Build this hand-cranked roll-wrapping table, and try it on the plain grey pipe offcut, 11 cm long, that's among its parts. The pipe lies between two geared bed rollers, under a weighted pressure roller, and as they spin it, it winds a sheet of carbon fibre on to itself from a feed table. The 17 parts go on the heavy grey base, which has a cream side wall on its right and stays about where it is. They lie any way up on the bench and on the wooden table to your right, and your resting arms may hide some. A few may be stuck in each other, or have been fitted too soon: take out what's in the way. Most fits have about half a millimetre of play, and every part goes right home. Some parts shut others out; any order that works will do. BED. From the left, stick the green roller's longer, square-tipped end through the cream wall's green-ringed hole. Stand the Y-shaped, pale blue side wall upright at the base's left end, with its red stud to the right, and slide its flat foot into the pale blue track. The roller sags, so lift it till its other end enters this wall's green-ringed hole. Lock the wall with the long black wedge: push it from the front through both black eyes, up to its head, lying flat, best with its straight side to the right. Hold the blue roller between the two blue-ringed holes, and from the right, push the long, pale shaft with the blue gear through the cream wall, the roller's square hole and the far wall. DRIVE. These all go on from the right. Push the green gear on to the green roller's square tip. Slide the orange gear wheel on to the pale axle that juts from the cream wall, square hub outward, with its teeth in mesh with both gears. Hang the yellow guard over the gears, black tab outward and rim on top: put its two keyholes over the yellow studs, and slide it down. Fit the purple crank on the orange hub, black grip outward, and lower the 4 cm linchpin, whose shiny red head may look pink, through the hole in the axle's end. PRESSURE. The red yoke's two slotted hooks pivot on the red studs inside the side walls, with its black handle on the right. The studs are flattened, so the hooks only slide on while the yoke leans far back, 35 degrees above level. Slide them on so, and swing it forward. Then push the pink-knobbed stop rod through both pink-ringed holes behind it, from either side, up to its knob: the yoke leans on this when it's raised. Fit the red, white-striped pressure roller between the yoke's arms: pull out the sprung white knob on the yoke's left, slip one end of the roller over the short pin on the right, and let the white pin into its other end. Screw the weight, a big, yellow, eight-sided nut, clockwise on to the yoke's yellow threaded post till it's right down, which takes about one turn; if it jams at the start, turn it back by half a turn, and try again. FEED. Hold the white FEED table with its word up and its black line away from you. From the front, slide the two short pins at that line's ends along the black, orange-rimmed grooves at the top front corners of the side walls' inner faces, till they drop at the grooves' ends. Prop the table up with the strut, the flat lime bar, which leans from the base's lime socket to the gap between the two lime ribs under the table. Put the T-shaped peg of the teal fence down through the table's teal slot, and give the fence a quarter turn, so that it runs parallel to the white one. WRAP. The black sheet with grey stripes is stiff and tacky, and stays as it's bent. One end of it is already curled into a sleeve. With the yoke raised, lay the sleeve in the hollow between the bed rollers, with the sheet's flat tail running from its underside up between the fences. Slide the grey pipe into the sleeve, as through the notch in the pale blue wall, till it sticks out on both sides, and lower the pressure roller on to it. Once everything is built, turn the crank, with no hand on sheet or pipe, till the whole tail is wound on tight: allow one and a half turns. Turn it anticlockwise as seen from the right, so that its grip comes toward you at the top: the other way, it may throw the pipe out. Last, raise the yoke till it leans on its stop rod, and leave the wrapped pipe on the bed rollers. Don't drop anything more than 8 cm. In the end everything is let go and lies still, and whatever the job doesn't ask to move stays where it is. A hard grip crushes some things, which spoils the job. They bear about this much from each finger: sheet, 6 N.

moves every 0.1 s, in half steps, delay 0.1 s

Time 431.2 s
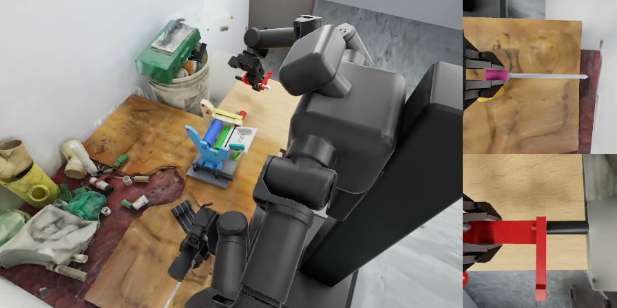C554 R539742525531592522555463575035e580653489 L472733309472595483415483549018e507647255

R468454479494508519490 L494478519500534520490
R472454481496506517490 L496480519500532518490
R470454479496506517490 L496480521498532518490
R470454479496506517490 L494480521498534520490
R470454479494508519490 L494482519498534518490
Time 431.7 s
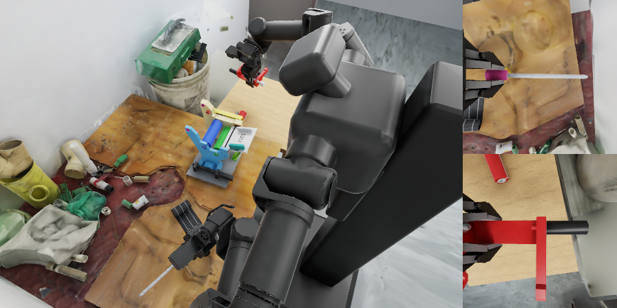C554 R530731519517597515565478573035e587648491 L469727315450587496438468572018e506641253

R468454479494508519490 L494482519496532519490
R467456477496508517490 L492482521496532521490
R467458476496508517490e519474508 L494484519494534519490
R467458476494508517490e517474506 L492484517492534519490
R465456476494508515490 L490484517492532521490
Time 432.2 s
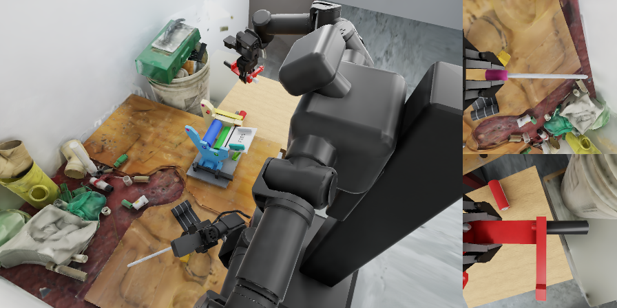C554 R521720512502600509573493568035e593643493 L467722322436576511470462587018e505637253

R461460472494510517490 L490488517492530521490
R461460472494510517490 L492488519490532519490
R463462472494510515490 L490488519490532521490
R460464470494512515490 L488486519490530521490
R462466468494512515490 L490490517488530521490
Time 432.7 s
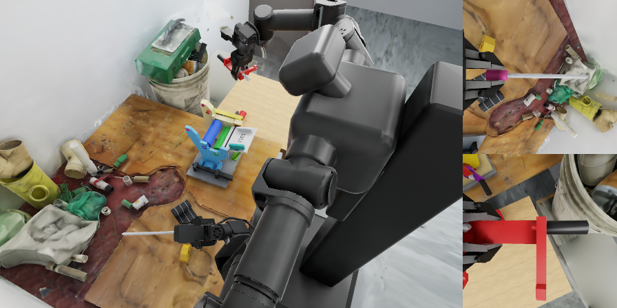C554 R510710505488599503580508560035e595641493 L465718328428564526503466594018e505634253

R462468468494512515490 L488486519486532522490
R460470466494512515490 L486486520486530522490
R458472466493512513490 L484484522487530524490
R458472464491512513490 L484486522487528524490
R456474463491512513490 L484484522485528524490
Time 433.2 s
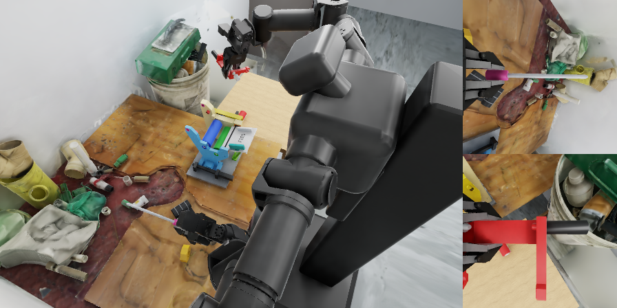C554 R499703496475597499584522549035e595641493 L462715334425553540535481592018e504631253

R455476461491514513490 L485484524483528524490
R455476459491514513490 L485482524483526524490
R455476461491512513490 L485482524483526526490
R455476461491512511490 L485482524483526526490
R455478461491514511490 L483484524481524524490
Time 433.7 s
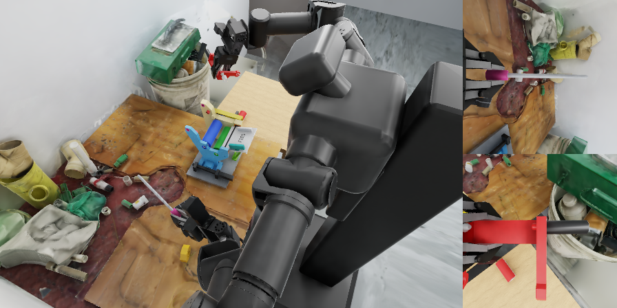C554 R488697487464593496587535536035e593643493 L460711341426544551558505581018e502630253

R455476459491514513490 L483482524481522526490
R455476459491514513490 L485480526481522528490
R455476461491512513490 L485482524479520527490
R453478461491512513490 L485482526479518527490
R453476461493514513490 L485478530481518528490
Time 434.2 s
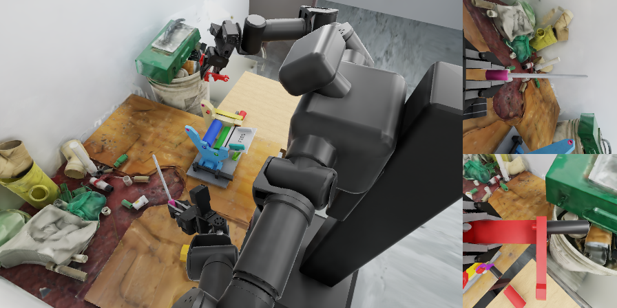C554 R476691478453588495586547521035e587648491 L457708347427537558568535564018e502630254

R455476459491514513490 L485480530481518528490
R455476459491512511490 L487482530479516529490
R455480459493514511490 L487482530479514529490
R455482455493514511490 L487482532481512528490
R456490451495514509490 L487484532479510529490
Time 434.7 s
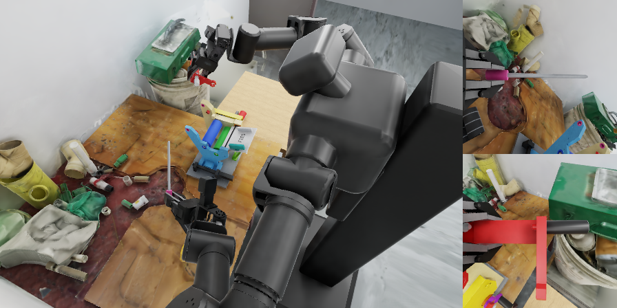C554 R464686468444583496582556505035e577655487 L453704354427530561563564544018e502634254

R458494452495516507490 L489486531479510530490
R460500446496516504490 L488484534481508532490
R460504448498518502490 L487488532481506530490
R464512446498518500490 L489488531481504530490
R466516447498518500490 L489492529481502532490e530580513
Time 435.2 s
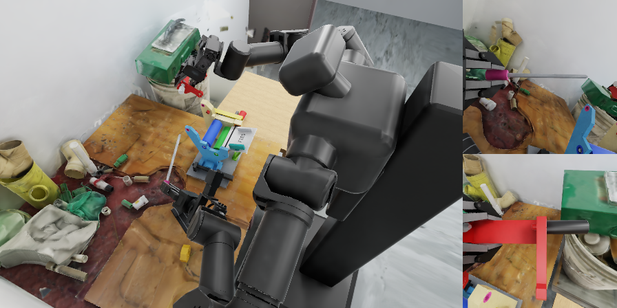C554 R454686457441580505580560490035e563662479 L450701361423520561542587525018e505647256

R468520447500516498490 L491494531481500532490e530582519
R468524449502516496490 L489500525481496530490
R473524455502516496490 L491500525483500528490
R477520460500514498490e448490468 L493500523487500524490
R480516468500512498490e457482477 L492502517488500517490
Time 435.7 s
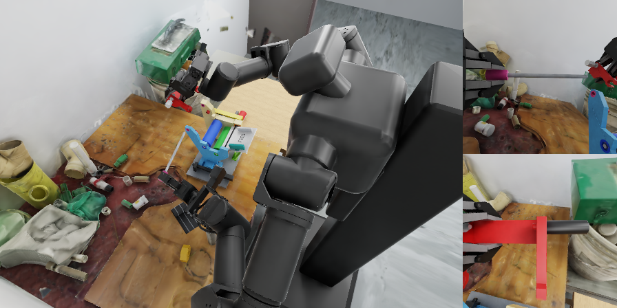C554 R447692445444582514578558477035e549665469 L447700368420507559516598510018e509662261

R488504483502506500490 L497502510493500509490
R490504487502504500490 L495502507495500509490
R491508489502506498490 L495502509493500511490
R490508483500506498490e475482489 L495502509493500509490
R493504489e477478496 L497500508495500507490
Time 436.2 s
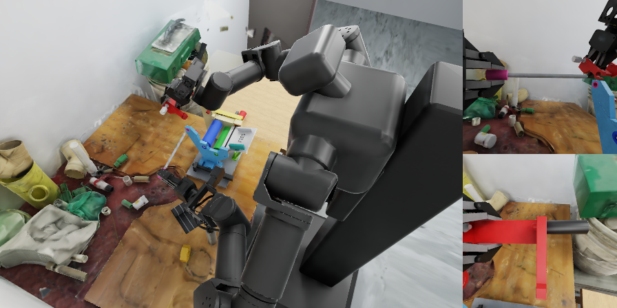C554 R444695441446582517578557473035e542663464 L447700370419503559506600504018e509667264

R493500493502504500490 L497500506495500507490
R493502493 L497502506497500506490
R493504489502504500490 L496502504497498506490
R495504492 L496500504497498506490
R497504492e488486497 L498500504
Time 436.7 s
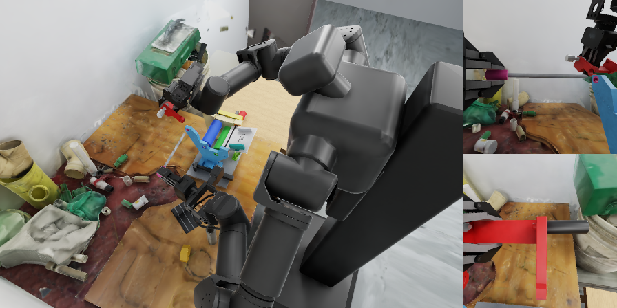C554 R442695438446582520577558471035e538660463 L446699372419500558500600501018e508669266

Re492484503
R498496502
hold
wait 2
R506504501496506498490
R512508501494512499490
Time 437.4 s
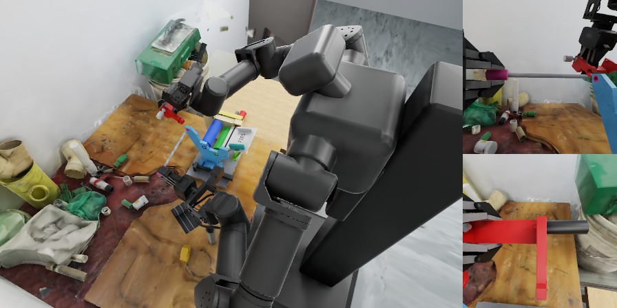C554 R442696439447582521576557469035e537659462 L446699372419500558500600500018e508669267

R512510499494510499490
R510510497
R508506499
R508504499502498500490
R508506497504496498490
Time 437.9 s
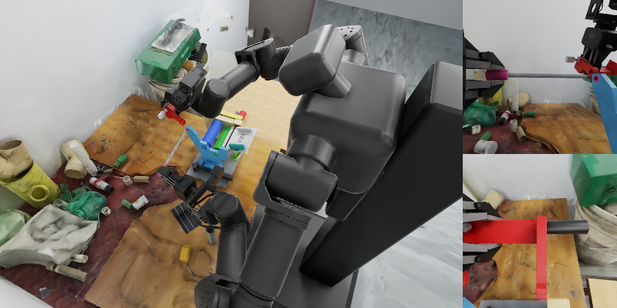C554 R444697439447582521575556465035e537659462 L446699372419500558500600500018e508669267

R508508495504494498490
R506506495504492498490
R504504500e499490508
R504506502e496490504
R504506502
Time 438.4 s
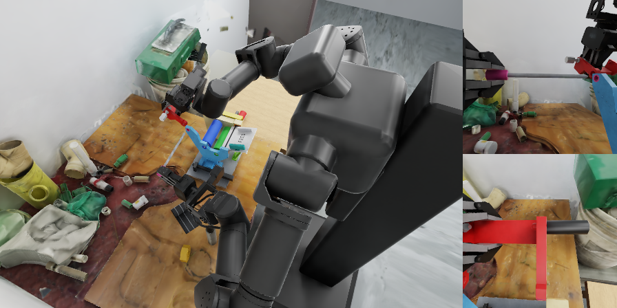C554 R445697437447582520577557470035e538659463 L446699372419500558500600500018e508669267

R504508502
R504508502
R504506502
R504506502
R504506502
R504506502
R504506502
R500502504
hold
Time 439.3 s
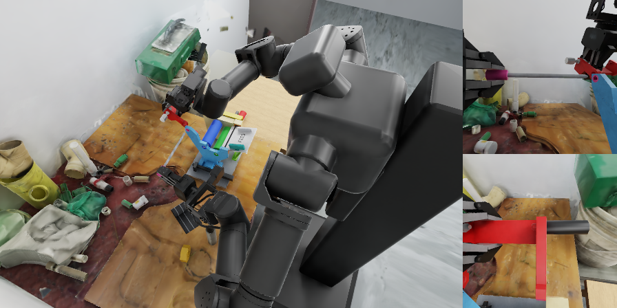C554 R445698437448583520577556470035e538658463 L446699372419500558500600500018e508669267

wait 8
R508506499
R516512496
R518516496
R512510497
R508506499
R510506499
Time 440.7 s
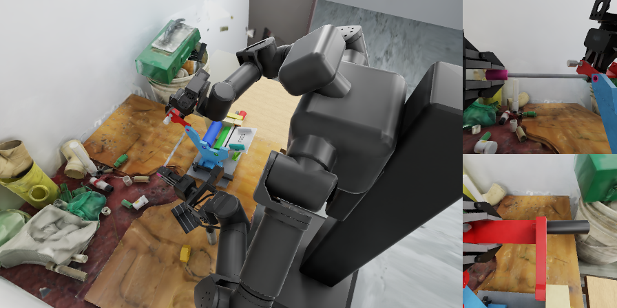C554 R448700436448583520577556470035e539660464 L446699372419500558500600500018e508669267

R512510497
R512510497
R510510497
R508506499
R504504500
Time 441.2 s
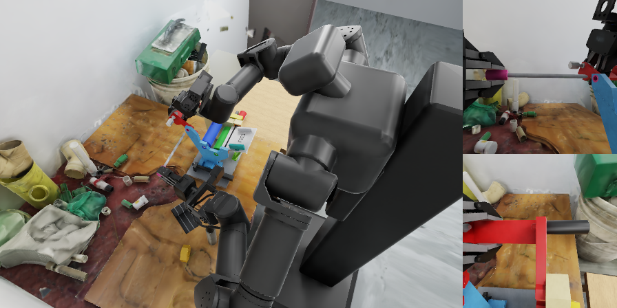C554 R451702435448583520577556470035e540661464 L446699372419500558500600500018e508669267

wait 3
R502502500
R504504498
R506506497
R506506497
R506504495
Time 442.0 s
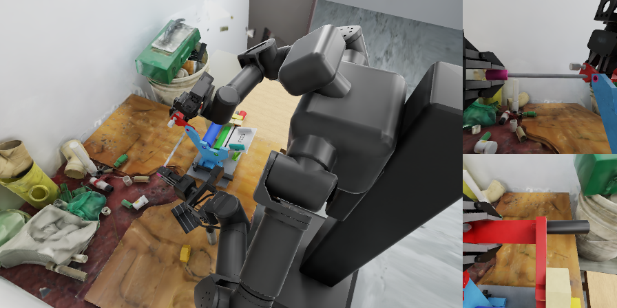C554 R452703435448583520577556470035e540661464 L446699372419500558500600500018e508669267

R506504495
R506502495
R504502498
R502504498
hold
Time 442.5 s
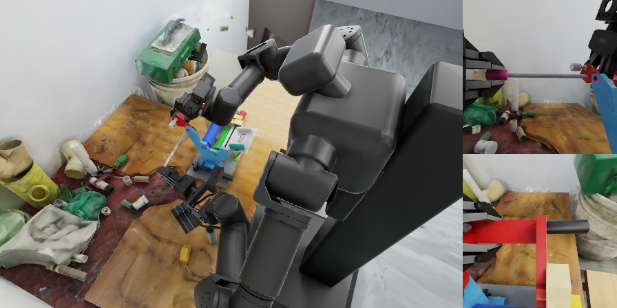C554 R453703434448583521577556470035e540662464 L446699372419500558500600500018e508669267

hold
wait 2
R506504495
R509506495
R511508495
R509506495
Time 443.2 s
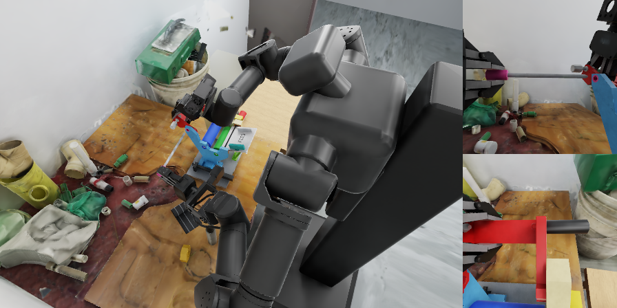C554 R454705434448583520577556470035e541662464 L446699372419500558500600500018e508669267

R508506495
R506504495
R506502495
R506502495
R504502496e508512499
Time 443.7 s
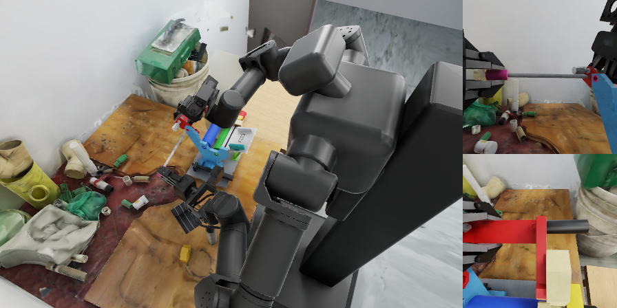C554 R456706433448583521577556470035e541663464 L446699372419500558500600500018e508669267

R502502498e508510499
R502504498
R502502498
R502502498
R502502498
R502502498
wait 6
R500496498503498506490
R500492498503498512490
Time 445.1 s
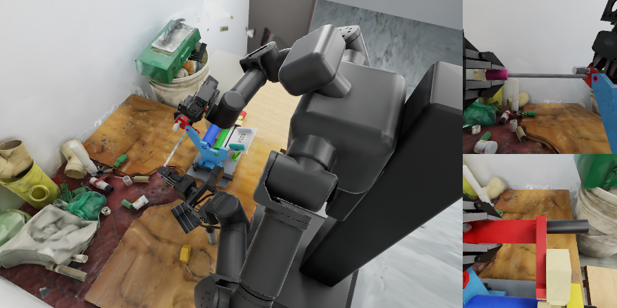C554 R456705433446582521576557471035e543664464 L446699372419500558500600500018e508669267

R500486498506498517490
R502484498508500521490
R502482498511500523490
R502482498511498525490e531540488
R504480496511498527490e541550485
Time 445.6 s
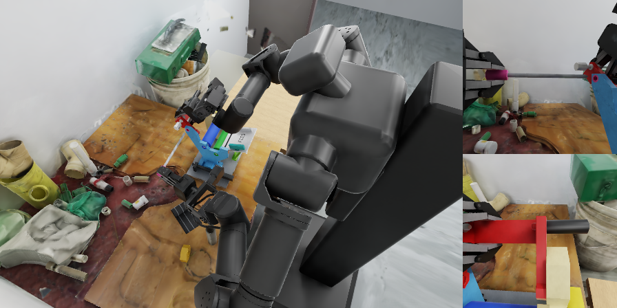C554 R456701433432569526564573476035e546668463 L446699372419500558500600500018e508669267

R506482497511500527490
R506482497511500527490
R506482495511498527490e542542483
R508482495511498525490e550548478
R508486497509500523490
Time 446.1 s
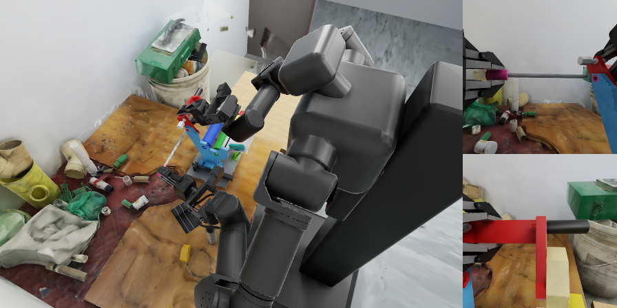C554 R458697432418547532545588484035e556678460 L446699372419500558500600500018e508669267

R506488497508500519490
R506488495508498517490e542532479
R506488497508498517490e547536475
R506490497506500515490
R502494498503500508490
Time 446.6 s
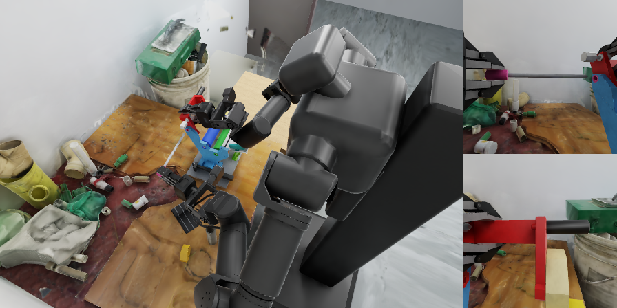C554 R460694431411532534530595490035e565685456 L446699372419500558500600500018e508669267

hold
hold
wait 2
L500502504498502496490
L503504510495502491490
L505500511495500489490
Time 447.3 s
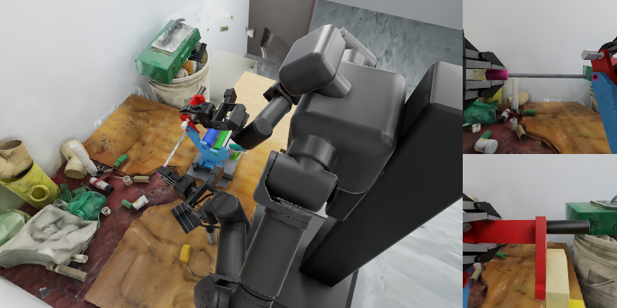C554 R460694431411531534529595490035e566686455 L446700373419504559504600498018e508669267

L505498511495500489490
L508498513497502488490
L505496508499502494490
hold
hold
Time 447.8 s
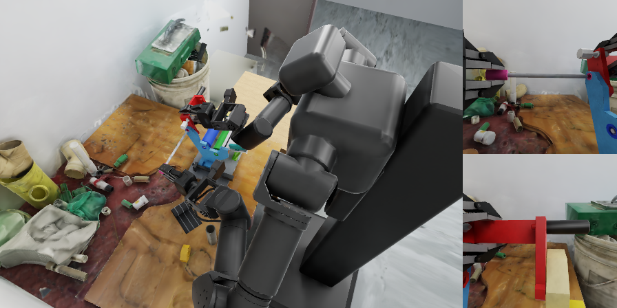C554 R460694431411531534529595490035e566686455 L447700375420511559511599496018e507669268

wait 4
L500500504
L503500510
L504500514502498498490
L501502508
L501502508
L503502508
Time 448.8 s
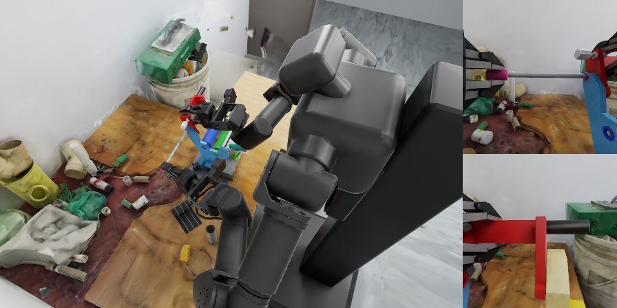C554 R460694431411531534529595490035e566686455 L447700377420512558512599496018e507671269

L503500506
hold
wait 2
L506500517
L512500533
L514500537
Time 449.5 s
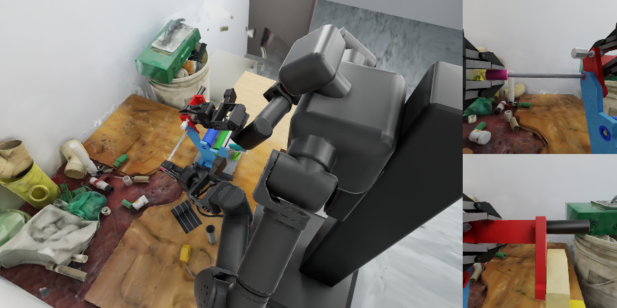C554 R460694431411531534529595490035e566686455 L449700380419512558512599496018e507673272

L512500531
L509500525
L506500513
L505500511
L506498513
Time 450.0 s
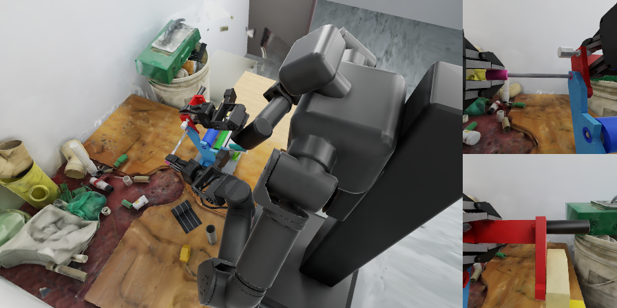C554 R460694431411531534529595490035e566686455 L451700386419512558512599496018e506678277

L506500513
L505500511
L505500511
L506500513
L503500512
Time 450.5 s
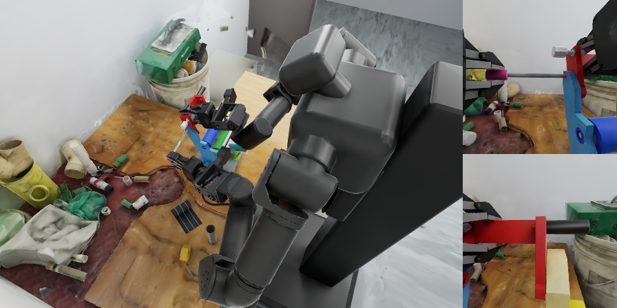C554 R460694431411531534529595490035e566686455 L452700388419512558512599496018e506680279

L503500506
hold
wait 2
R498502502498500496490
R498504502497500494490
R498506502497500492490e509508489
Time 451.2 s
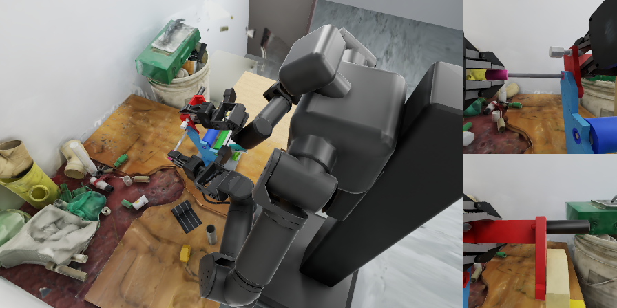C554 R459694431412533533531594489035e566686455 L452700389420512558512599496018e506680280

R496506502495500492490e513512487
R498508504495500492490
R498508504495500491490
R498506504497502494490
R500504502e503504494
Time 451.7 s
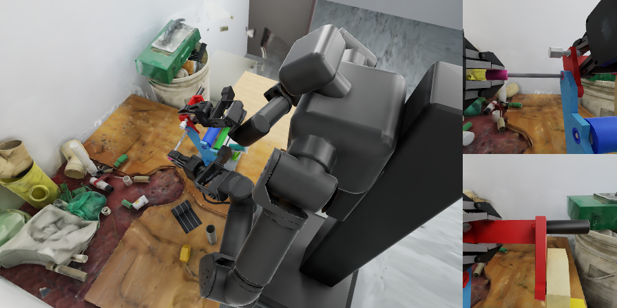C554 R459695431414539532537592487035e566687454 L452701389420512558512599496018e506680280

R500504502
R500504502
R500504502
R500504502
R500504502
R500504502
R500504502
R500504502
R500504502
R500504502
R502504502
R502504502500500498514
R500504502500500498514
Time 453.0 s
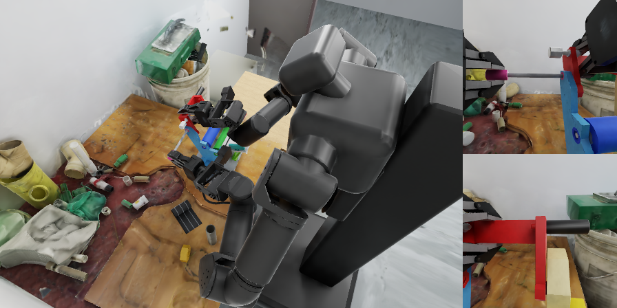C554 R459695432414539532537592487035e566688453 L452700389420512558512599496018e506680280

R500504502500500498512
R502504502
R502504502
hold
hold
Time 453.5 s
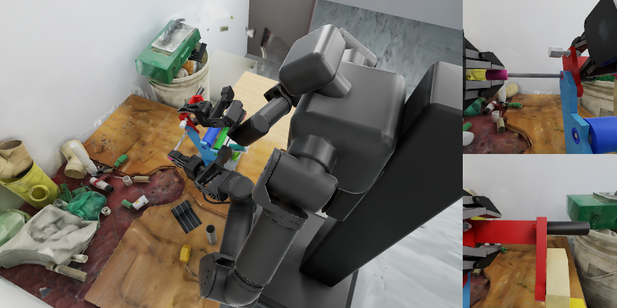C554 R459696432414540532537592487047e567687454 L452700389420512558512599496018e506680280

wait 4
R523484491
R544470483
R559470485498494496500
R564476495495490492500e553502524
R550480500497492494500e550502519
R549492521493490489523
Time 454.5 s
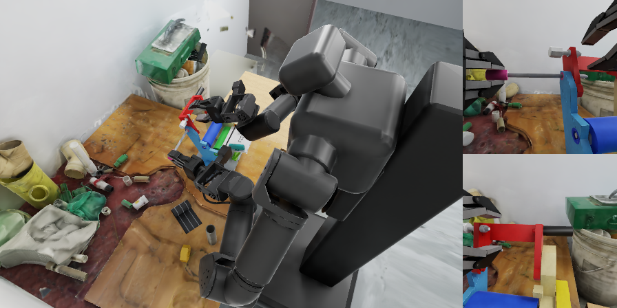C554 R472689430415544528542590487047e574686460 L452700389420512558512599496018e506680280

R553498538492484483523
R545492541494486487515
R537498542496496486500
R536512550496502480500e538474532
R536520552496504478500e537474528
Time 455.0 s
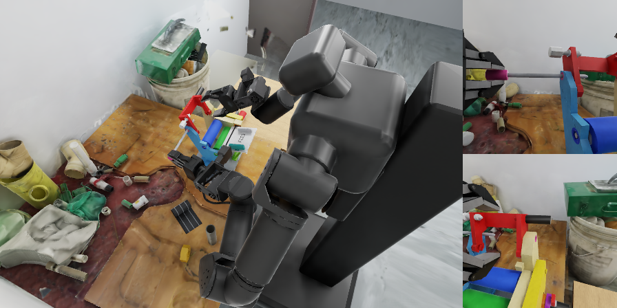C554 R483692440422560518558580485070e585678472 L452700389420512558512599496018e506680280

R538522554498506478500
R538524554498506478500
R534522553498506480500
R536522552500506478500
R538524554497506476500
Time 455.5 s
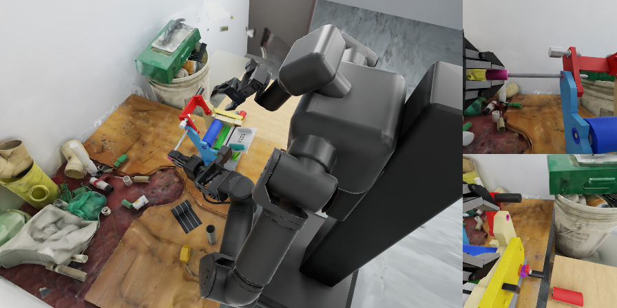C554 R493699453438576519573565480070e593669479 L452700389420512558512599496018e506680280

R534522553498504480500
R532524553498504480500
R534530553498506478500
R530528553500506480500
R529536547498506478500
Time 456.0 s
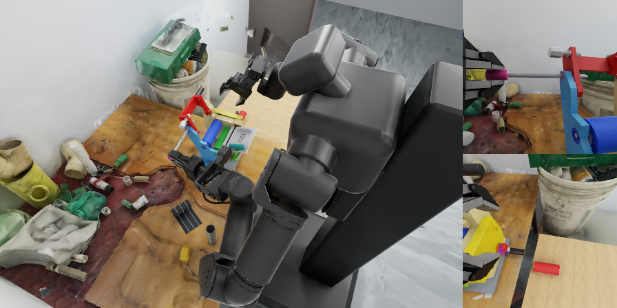C554 R503707466456588519584548475070e599661485 L452700389420512558512599496018e506680280

R529544547493506477500
R527544543494506479500
R521548542494506481500
R520560534492506479500
R518562534492508479500
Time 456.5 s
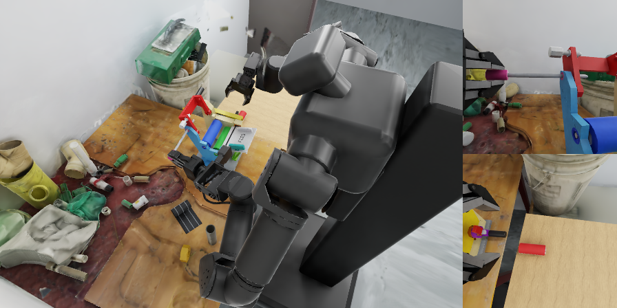C554 R510720476475596514591528468070e600658486 L452700389420512558512599496018e506680280

R513564525490506481500
R508566521490504483500e482510498
R508564517490504485500e480510498
R502538514495504491500
R501532510495504492500
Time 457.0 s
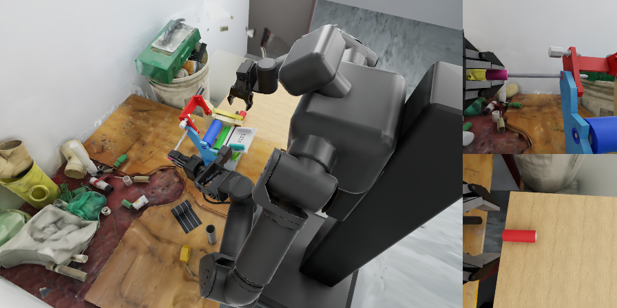C554 R513735481491599507592511462070e597661485 L452700389420512558512599496018e506680280

R501532508495502492500
R503532508495502492500
R503526506495502494500
R500522504497502494500
R500516502498500496500e486496504
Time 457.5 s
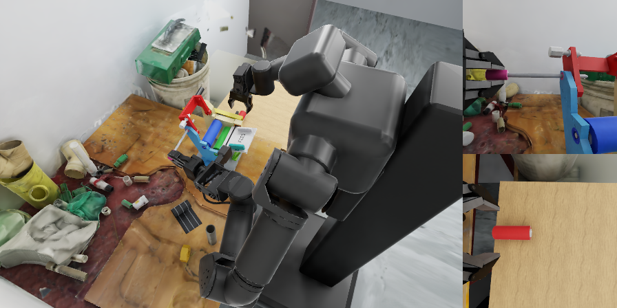C554 R514742483497600503591504460070e595663484 L452700389420512558512599496018e506680280

R498514502498500496500e487492506
R499510508
R498512504498500498500
R498514500498500498500
R496508502
